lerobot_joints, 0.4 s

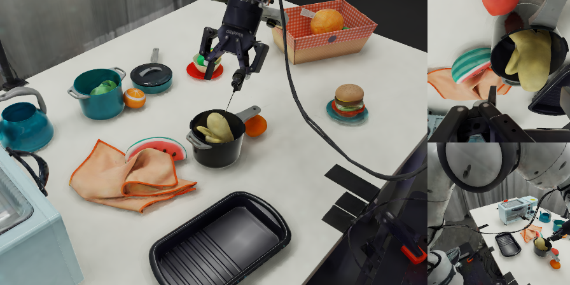R joints -34 36 7 -93 26 110 -131, 594 -191 169, -1 54 -84, -100 0 1, 69. Camera 200 434 680, 41 -61 -68, -83 -55 0
{"j1.pos": -34.2, "j2.pos": 35.7, "j3.pos": 7.3, "j4.pos": -92.5, "j5.pos": 26.2, "j6.pos": 109.7, "j7.pos": -130.6, "grip.pos": 78}

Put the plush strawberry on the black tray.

{"j1.pos": -30.8, "j2.pos": 44.1, "j3.pos": 7.3, "j4.pos": -78.1, "j5.pos": 13.1, "j6.pos": 104.8, "j7.pos": -141.2, "grip.pos": 79}
